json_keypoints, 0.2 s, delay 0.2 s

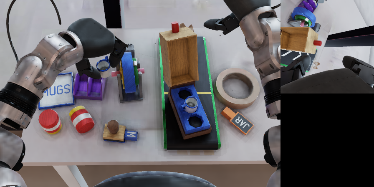R 452 -104 252, 41 58 -70, 66 34 67, 61, tips -14 41 129, -17 112 126, -47 34 57. L 367 95 146, -17 -20 -96, 64 -77 5, 28, tips 25 60 120, 29 96 126, 51 33 44. Camera -14 10 694, 51 1 -86, 3 -100 0
{"right": {"points": [402.2, -174.0, 336.1, 425.3, -118.1, 224.8, 478.6, -90.3, 279.3], "thumb": [-14.1, 40.6, 128.7], "index": [-16.7, 112.0, 126.3], "middle": [-47.3, 34.4, 56.9]}, "left": {"points": [387.9, 119.2, 261.4, 382.7, 76.5, 146.8, 352.0, 113.2, 144.6], "thumb": [25.0, 60.2, 119.9], "index": [29.0, 95.7, 125.5], "middle": [51.1, 33.3, 44.4]}}

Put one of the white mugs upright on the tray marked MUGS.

{"right": {"points": [402.2, -174.0, 336.0, 426.2, -117.6, 225.7, 477.7, -90.8, 278.4], "thumb": [-14.2, 39.9, 128.7], "index": [-16.8, 112.4, 126.3]}, "left": {"points": [405.4, 222.1, 205.3, 405.8, 186.5, 90.3, 387.0, 193.4, 89.8], "index": [29.0, 95.8, 125.6]}}
